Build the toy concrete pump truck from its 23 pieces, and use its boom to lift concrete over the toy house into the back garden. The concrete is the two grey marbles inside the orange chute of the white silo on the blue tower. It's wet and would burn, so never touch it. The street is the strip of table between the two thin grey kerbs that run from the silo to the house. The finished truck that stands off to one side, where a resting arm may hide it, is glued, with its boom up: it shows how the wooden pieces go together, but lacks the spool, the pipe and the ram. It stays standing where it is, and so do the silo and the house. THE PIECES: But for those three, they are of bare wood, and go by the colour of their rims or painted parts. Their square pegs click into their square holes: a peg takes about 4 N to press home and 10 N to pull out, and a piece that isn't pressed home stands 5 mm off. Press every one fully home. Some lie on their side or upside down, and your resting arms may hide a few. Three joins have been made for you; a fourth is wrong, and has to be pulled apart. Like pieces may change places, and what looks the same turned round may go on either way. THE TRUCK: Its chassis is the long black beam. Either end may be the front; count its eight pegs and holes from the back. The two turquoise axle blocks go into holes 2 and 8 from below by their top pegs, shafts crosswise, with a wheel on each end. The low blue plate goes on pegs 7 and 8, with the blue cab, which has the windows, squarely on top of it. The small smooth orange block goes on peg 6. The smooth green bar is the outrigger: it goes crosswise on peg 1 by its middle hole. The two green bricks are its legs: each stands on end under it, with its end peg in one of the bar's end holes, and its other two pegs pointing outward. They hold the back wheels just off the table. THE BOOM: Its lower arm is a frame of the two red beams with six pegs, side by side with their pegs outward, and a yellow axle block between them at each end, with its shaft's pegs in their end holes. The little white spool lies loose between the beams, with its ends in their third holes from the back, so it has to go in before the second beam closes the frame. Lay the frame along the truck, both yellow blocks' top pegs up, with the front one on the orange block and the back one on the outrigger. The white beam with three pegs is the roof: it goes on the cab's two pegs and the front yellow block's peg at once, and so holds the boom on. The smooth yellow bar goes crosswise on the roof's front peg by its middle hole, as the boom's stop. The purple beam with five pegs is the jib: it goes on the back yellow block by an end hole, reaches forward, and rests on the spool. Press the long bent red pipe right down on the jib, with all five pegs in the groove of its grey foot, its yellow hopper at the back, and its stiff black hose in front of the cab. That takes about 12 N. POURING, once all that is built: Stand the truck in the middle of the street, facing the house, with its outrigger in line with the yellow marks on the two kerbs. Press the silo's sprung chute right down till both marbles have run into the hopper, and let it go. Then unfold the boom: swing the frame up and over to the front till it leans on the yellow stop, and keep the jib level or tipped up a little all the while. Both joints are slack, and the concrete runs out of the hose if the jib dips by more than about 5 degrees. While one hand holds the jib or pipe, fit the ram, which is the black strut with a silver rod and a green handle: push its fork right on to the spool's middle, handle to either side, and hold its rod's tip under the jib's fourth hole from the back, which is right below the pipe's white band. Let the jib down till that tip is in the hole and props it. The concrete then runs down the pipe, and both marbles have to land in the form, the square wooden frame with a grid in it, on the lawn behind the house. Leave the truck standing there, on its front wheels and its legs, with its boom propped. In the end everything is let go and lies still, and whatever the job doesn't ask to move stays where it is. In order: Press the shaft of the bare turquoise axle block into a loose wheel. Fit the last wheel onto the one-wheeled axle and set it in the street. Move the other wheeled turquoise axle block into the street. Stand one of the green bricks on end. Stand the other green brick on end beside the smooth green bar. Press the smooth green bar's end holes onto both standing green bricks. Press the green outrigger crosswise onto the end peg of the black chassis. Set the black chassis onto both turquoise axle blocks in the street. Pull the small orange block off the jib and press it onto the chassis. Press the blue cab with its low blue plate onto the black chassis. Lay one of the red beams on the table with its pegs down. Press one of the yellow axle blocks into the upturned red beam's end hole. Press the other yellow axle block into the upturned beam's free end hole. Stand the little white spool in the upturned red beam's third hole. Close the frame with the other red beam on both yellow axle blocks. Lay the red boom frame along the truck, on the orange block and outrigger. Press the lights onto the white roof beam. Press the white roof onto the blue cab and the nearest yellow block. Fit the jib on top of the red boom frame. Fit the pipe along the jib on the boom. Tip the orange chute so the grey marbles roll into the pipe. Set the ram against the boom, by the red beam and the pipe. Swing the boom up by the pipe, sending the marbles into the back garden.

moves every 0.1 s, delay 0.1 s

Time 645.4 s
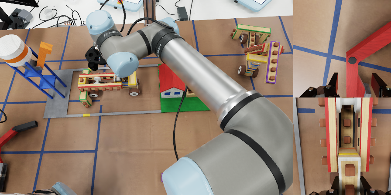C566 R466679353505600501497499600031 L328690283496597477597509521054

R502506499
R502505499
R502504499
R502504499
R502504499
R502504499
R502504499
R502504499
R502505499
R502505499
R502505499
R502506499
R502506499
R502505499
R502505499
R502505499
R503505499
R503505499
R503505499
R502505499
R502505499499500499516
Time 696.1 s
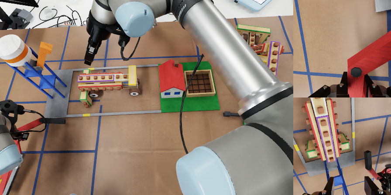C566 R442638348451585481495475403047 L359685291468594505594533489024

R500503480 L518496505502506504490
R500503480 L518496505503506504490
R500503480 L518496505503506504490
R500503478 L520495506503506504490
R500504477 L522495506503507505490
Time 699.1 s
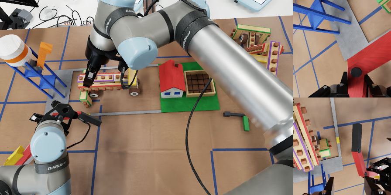C566 R442642329451585481495475403047 L398673304453576544568564464024

L521495506503507505490
L522495506503507505490
L523495507503508505490
L523495507504508505490
L523494508504508505490
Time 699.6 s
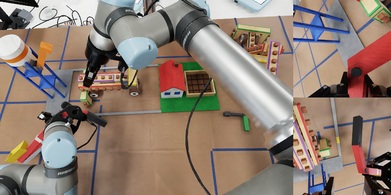C566 R442642329451585481495475403047 L404671306452572551562568462024

L522494507504507505490
L522494507503507505490
L522494507503507505490
L522494508503507505490
L523494508504507505490
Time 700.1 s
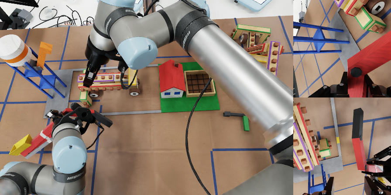C566 R442642329451585481495475403047 L411669308453567557556573460024

L523494508504507505490
L523494508504508505490
L521495507504507505490
L521495507503507505490
L522494507503507505490
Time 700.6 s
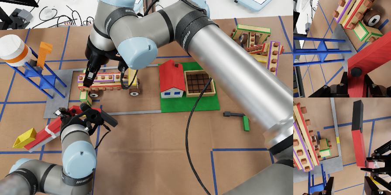C566 R442642329451585481495475403047 L418667311454562563549577460024

L522494507503507505490
L523494508504508505490
L523494508504508505490
L523494508504508505490
L522495507504507505490
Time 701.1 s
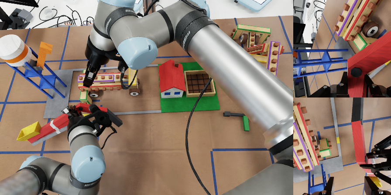C566 R442642329451585481495475403047 L424665313456557569542581459024

L522495507503507505490
L522494507503507505490
L522494507503507505490
L523494507504507505490
L523494507504507505490
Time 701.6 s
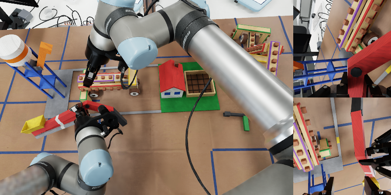C566 R442642329451585481495475403047 L431663315459552575535585460024

L523494508504507505490
L522495507504507505490
L522495507503507505490
L522495507503507505490
L522494507503507505490
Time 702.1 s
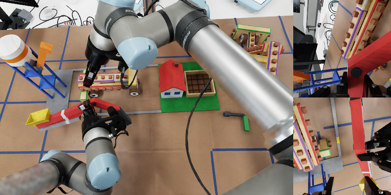C566 R442642329451585481495475403047 L438661317462547580528588461024

L523494508504508505490
L523494508504508506490
L523494508504508506490
L522495507504507505490
L522495507504507505490
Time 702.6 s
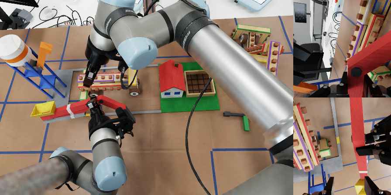C566 R442642329451585481495475403047 L445659319466542584520591463024

L522495507503507505490
L522494507503507505490
L523494507503507505490
L523494507504507505490
L523494507504507505490
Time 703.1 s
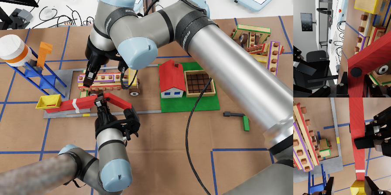C566 R442642329451585481495475403047 L451657322471537588513593466024

L522495507504507505490
L520495506503507505490
L519496506503506505490
L518496505503506504490
L517497505503505504490
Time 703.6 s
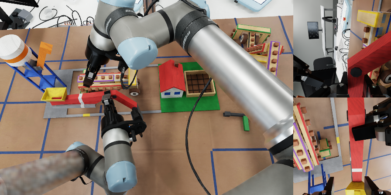C566 R442642329451585481495475403047 L458655323475532592506595469024

L515497505502505503490
L514498504502504503490
L513498504502504503490
L511498503501504503490
L510499503501504502490
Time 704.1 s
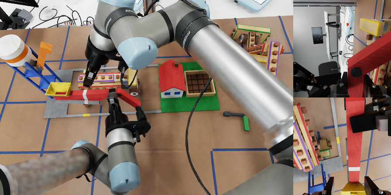C566 R442642329451585481495475403047 L462653325479528593501596471024

L509499503501503502490
L509499502501503502490
L508499502501502502490
L507500502
L506500501
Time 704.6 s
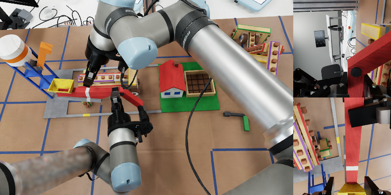C566 R442642329451585481495475403047 L465653326481527595498596473024

L505500501501502501490
L505500501
L504500501
L505500501
L505501501500502501490
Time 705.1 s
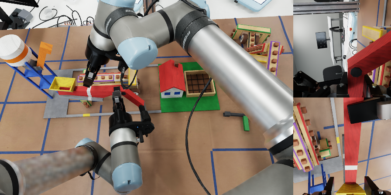C566 R442642329451585481495475403047 L466652326482525595497596474024

L505501501
L505501501
L505500501500502501490
L505500501
L504500501501502501490
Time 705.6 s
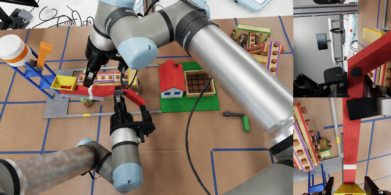C566 R442642329451585481495475403047 L467652326483525595496596474024

L504500501
L504501501
L503501501
L502501501
L502502500
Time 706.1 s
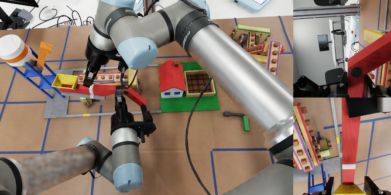C566 R442642329451585481495475403047 L468651327484524596495597475024

L501502500
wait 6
R498503499
R497505498
R495509498
R494513497
